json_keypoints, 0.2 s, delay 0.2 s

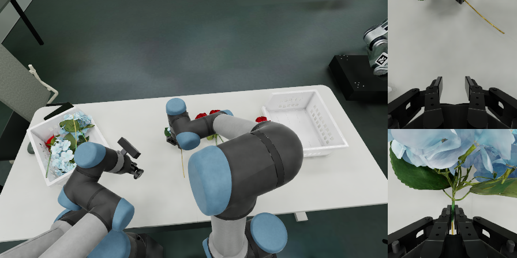R 428 12 78, -1 0 -100, -2 -100 0, 4. L 289 196 165, 25 -25 -94, -74 -67 -2, 36. Camera -99 -19 976, 57 -4 -82, -9 -100 -2
{"right": {"points": [428.2, 12.1, 197.6, 427.8, 23.8, 77.5, 427.3, -0.5, 77.6]}, "left": {"points": [259.5, 225.3, 277.0, 268.3, 176.9, 164.0, 309.8, 214.4, 165.0]}}

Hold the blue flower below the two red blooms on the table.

{"right": {"points": [428.4, 12.2, 197.5, 428.0, 21.7, 77.5, 427.5, 1.7, 77.6]}, "left": {"points": [225.5, 126.7, 248.1, 274.1, 81.7, 144.2, 291.6, 134.8, 144.4]}}
